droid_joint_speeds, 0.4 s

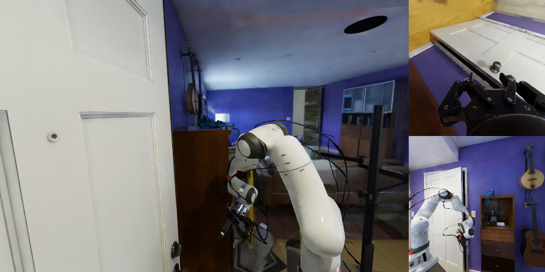R joints -10 26 -30 -138 73 107 -100, 112 405 -555, -75 37 -56, -64 -19 74, 76. Camera -611 124 108, 89 43 -14, 43 -90 -4

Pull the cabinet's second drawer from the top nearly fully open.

[-0.24, 0.03, -0.19, 0.14, -0.21, 0.04, -0.35, 0.13]
